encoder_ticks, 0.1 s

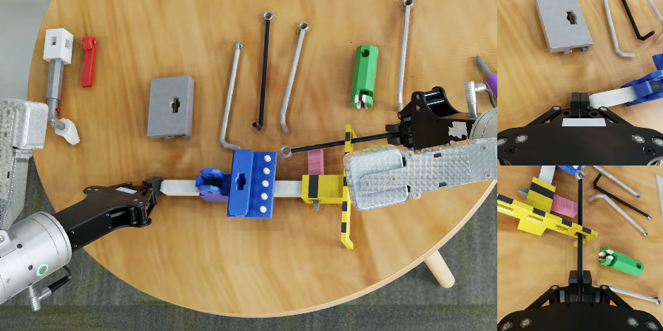R joints 73 31 -114 -49 29 -26 24, 552 -130 26, 30 65 -69, 86 13 49, 5. L joints -30 42 59 -87 -77 21 17, 495 135 16, 58 -37 -73, -23 -93 28, 0. Camera 309 -208 715, 28 31 -91, 10 -95 -29
2875,2402,753,1485,2377,1750,2318,5,1711,2530,2723,1064,1170,2291,2243,0

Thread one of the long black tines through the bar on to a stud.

2874,2398,754,1476,2376,1760,2311,0,1711,2530,2723,1064,1170,2291,2243,0
